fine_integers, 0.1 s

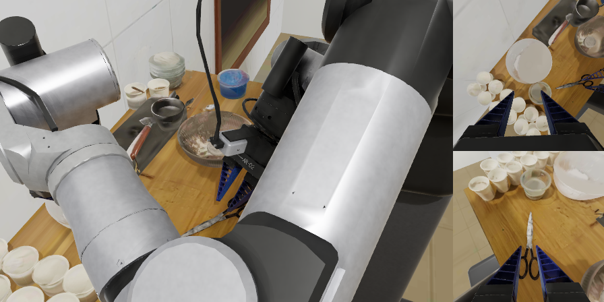R 224 88 43, 31 58 -76, 88 -47 0, 32. L 383 258 162, 34 -34 -88, -71 -71 0, 61. Camera 0 586 636, 31 -69 -65, -91 -41 0
22450,8778,4270,-22700,-13634,-8438,3199,38269,25779,16244,26573,-10977,6717,6068

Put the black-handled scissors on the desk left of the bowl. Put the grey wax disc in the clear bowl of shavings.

22655,8472,6889,-22667,-13590,-8532,3296,38263,26060,16141,26641,-10951,6656,5996
